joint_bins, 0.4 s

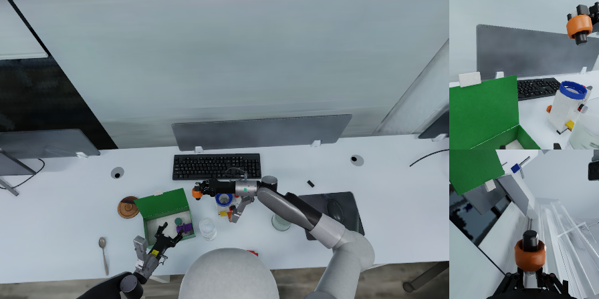R joints 60 38 -64 -93 -83 -26 -26, 438 93 321, 9 100 -2, -80 9 59, 16. L joints -40 92 99 -130 -62 -32 18, 336 218 137, 84 -45 -29, -42 -89 17, 68. Camera 55 -5 1252, 50 0 -87, -4 -100 -2

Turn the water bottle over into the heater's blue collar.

119 147 128 96 108 149 134 0 149 95 146 138 202 107 191 254
